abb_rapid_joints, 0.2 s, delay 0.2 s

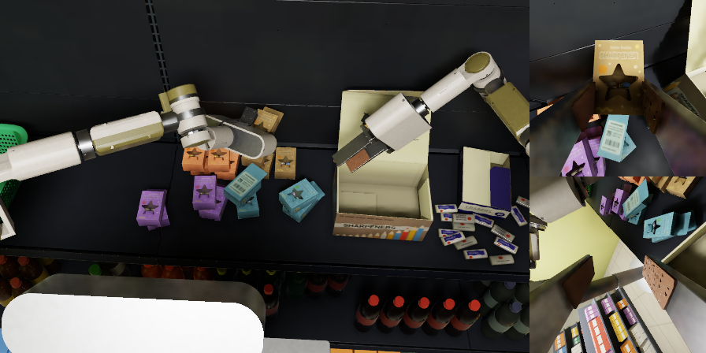R joints -12 62 -40 139 92 -23, 558 -216 238, -31 73 -61, 36 -50 -79, 59. L joints 11 86 -66 132 -51 128, 663 -28 183, 63 -30 -71, -41 -91 2, 45. Camera -61 -82 1083, 56 3 -83, 5 -100 0
T_ROB_R: MoveAbsJ [-11.7,61.9,-40.3,138.8,91.5,-23.4], vmax, fine, tool0;
T_ROB_R: g_MoveTo 58.8;
T_ROB_L: MoveAbsJ [11.4,85.5,-66.3,132.5,-51.5,128.4], vmax, fine, tool0;
T_ROB_L: g_MoveTo 44.5;

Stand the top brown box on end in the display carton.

T_ROB_R: MoveAbsJ [-9.9,67.7,-34.3,139.1,92.6,-22.3], vmax, fine, tool0;
T_ROB_R: g_MoveTo 57.2;
T_ROB_L: g_MoveTo 42.3;
